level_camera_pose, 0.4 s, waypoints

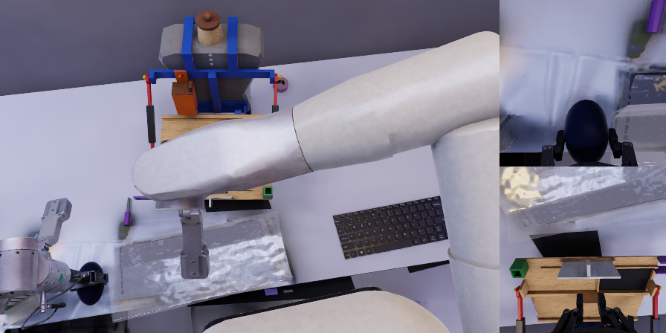R -84 650 227, 1 96 27, -100 1 0, 19. L -358 800 59, 0 100 -1, 98 0 20, 58. Camera 848, 0 92 39, 100 0 0
R479662307501596527400501500019 L410700265500600499598500520058

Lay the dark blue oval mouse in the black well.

R482655298487595529401487499020 L413699267501600501599499514017
